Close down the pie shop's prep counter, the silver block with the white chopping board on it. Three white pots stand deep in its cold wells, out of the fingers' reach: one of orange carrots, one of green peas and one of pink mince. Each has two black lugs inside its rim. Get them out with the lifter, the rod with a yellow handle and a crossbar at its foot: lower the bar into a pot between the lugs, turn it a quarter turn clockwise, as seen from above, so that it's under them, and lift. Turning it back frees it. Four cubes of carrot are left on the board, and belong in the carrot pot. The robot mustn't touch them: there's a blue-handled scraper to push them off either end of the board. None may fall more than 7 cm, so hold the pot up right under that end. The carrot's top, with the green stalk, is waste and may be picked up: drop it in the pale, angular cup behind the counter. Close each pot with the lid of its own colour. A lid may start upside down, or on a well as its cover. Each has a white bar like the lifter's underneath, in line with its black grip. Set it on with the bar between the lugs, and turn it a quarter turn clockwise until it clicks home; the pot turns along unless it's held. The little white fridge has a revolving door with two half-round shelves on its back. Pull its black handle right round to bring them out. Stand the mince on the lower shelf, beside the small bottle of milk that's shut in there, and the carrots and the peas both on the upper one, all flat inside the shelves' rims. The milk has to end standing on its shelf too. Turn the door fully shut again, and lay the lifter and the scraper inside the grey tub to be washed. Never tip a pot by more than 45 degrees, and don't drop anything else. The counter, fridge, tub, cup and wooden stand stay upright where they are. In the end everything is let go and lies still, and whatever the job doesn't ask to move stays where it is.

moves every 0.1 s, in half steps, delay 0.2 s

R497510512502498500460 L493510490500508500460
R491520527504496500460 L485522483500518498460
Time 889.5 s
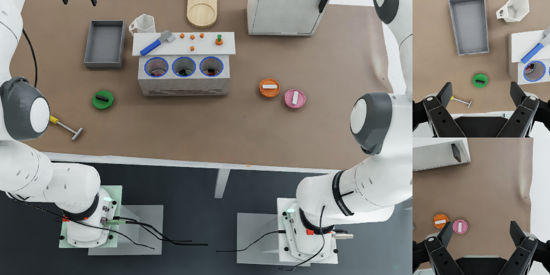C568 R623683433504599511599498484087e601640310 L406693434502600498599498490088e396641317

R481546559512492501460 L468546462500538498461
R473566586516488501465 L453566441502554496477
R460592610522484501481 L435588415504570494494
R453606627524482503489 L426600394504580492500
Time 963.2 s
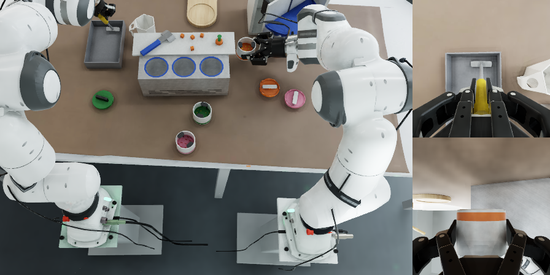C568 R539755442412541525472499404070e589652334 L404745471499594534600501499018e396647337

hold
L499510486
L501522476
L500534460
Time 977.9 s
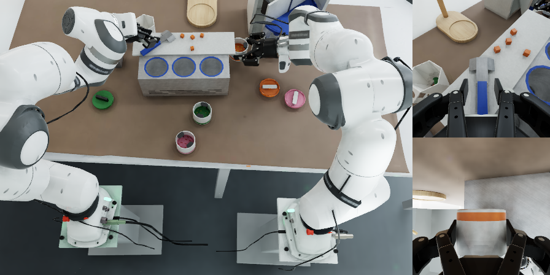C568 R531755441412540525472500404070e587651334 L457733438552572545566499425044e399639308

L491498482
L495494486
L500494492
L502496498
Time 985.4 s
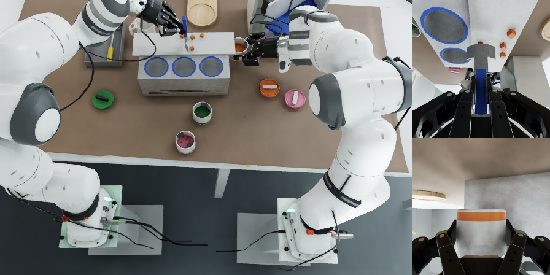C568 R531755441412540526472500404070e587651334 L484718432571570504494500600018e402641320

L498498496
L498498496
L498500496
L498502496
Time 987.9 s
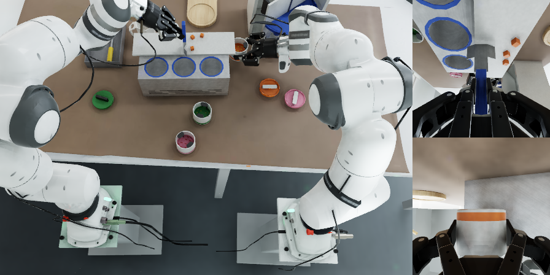C568 R531755441412540526472500404070e587651334 L484721430570572504494500600018e402641319

L575508520500486496490
L577508522500486496490
L576508526500488496490
L576506530500490496490
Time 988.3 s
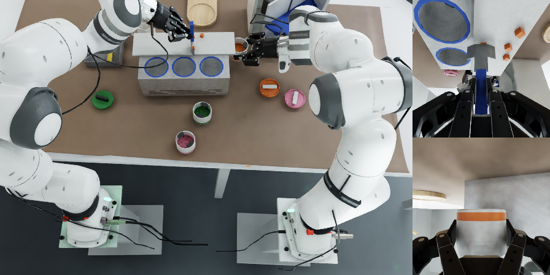C568 R531755441412540526472500404070e587651334 L491722431569572509488499599018e404641319

L576504534500492496490
L574504536500494496490
L576506538
L576506538
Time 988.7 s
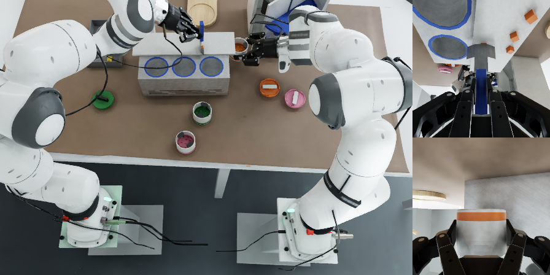C568 R531755441412540526472500404070e587651334 L498722431569572512484499599018e405642321

L578506540
L580506540
L582506539500504496490
L582506537500506496490
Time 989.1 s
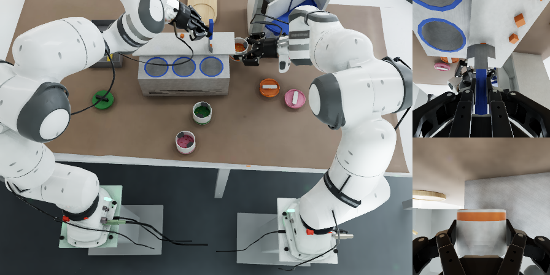C568 R531755441412540526472500404070e587651334 L507722434568572513482499598018e407644326

L580506538500508496490
L576506536500508496490
L572506532500510496490
L568506528498510496490
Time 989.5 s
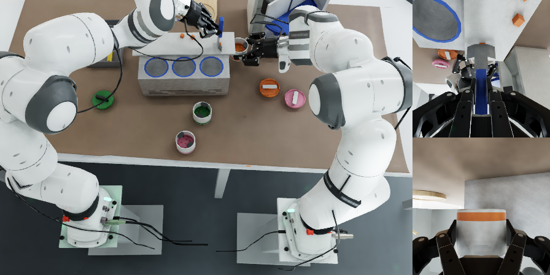C568 R531755441412540526472500404070e587651334 L515722436569572511485499599018e410646332

L561506525498510496490
L557506523498510496490
L555506521498508496490
L553506519498508496490
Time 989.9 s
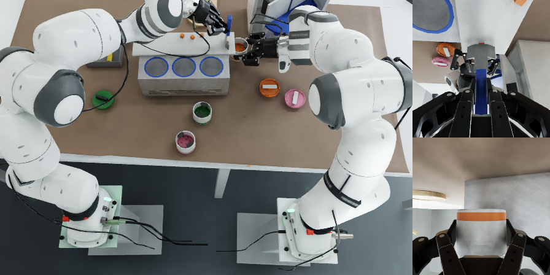C568 R531755441412540526472500404070e587651334 L522722438569572508490498599018e412649337

L551506517498506498490
L549506517498506498490
L545506518498504498490
L539508516
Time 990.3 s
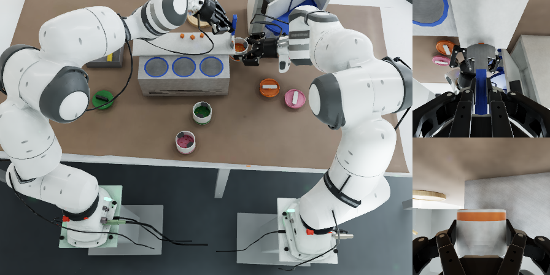C568 R531755441412540526472500404070e587651334 L526722438570572506493498600018e414651340

L531508516
L527508515
L521498515
L519490515
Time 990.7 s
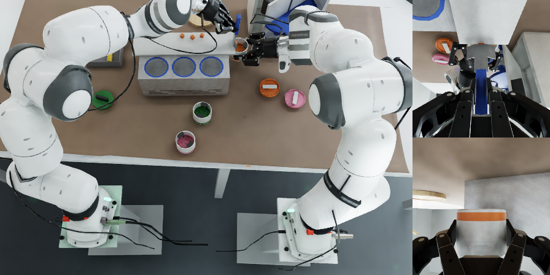C568 R531755441412540526472500404070e587651334 L529722438570572505495498600018e415652341

L491476517498504496490
L463466520
L409468525
L365472526500506498490
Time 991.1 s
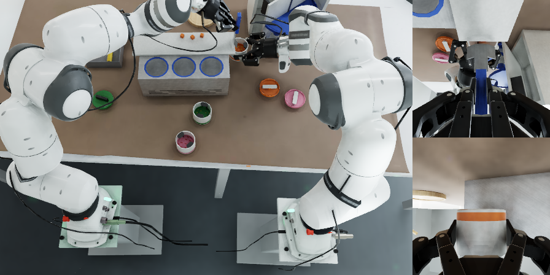C568 R531755441412540526472500404070e587651334 L529720439570571504495499600018e414652341

L329480524500506496490
L311488517500508496490
L316492510502506494490
L332492505502506494490
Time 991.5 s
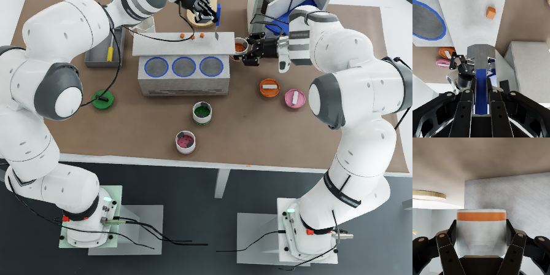C568 R531755441412540526472500404070e587651334 L508716444569572502497500600018e409649338

L368500501502506492490
L398508500502506492490
L444514499502506492490
L478516499502504492490
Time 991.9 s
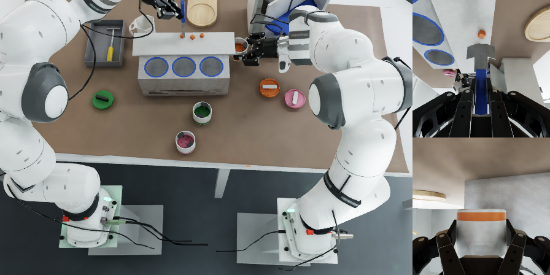C568 R531755441412540526472500404070e587651334 L480715447568573501498500600018e402646333

L504510498504504492490
L514502499503504490490
L514498501503504490490
L514496503503502490490
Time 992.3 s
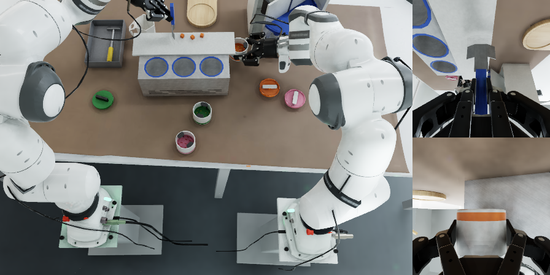C568 R531755441412540525472500404070e587651334 L473718446568573500499501600018e400645332

L512496503504502492490
L512496503504502492490
L510498503504502494490
L506500504
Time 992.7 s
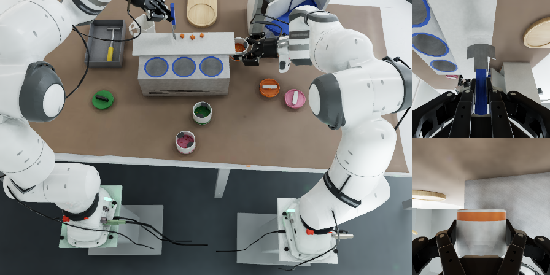C568 R531755441412540525472500404070e587651334 L474718446569572500500501600018e400645332

L504502504
L502502504
L500502504
hold
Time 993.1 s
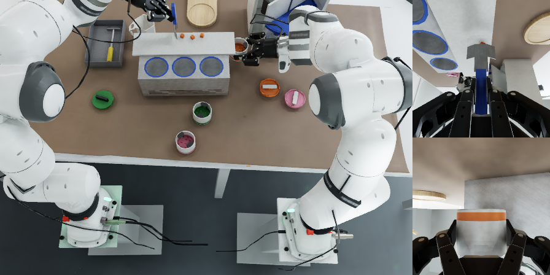C568 R531755441412540525472500404070e587651334 L475717446571571500501500600018e400645332

hold
hold
hold
hold
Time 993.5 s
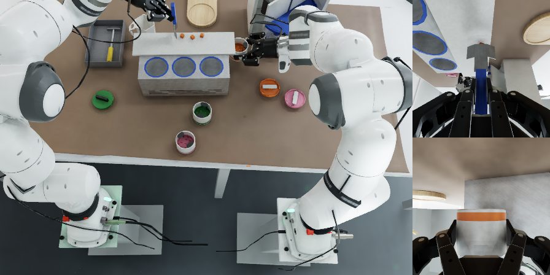C568 R531755441412540525472500404070e587651334 L474717446571571500500499600018e400645332

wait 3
L500504502
L500508500
L502520500
L502530500
